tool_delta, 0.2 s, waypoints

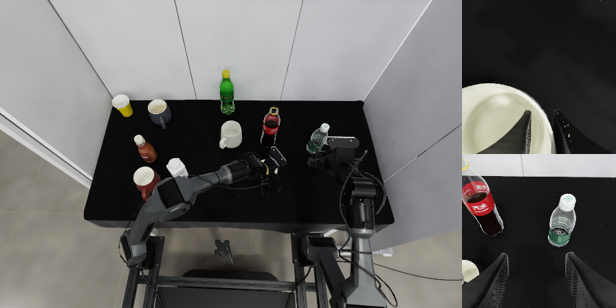R 280 691 369, -1 62 79, 100 1 0, 45. L 145 909 378, 45 87 19, 51 -8 -86, 16. Camera 977, -2 88 47, 100 2 0

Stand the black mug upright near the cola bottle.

R500500500500500500501 L495499503501498500530
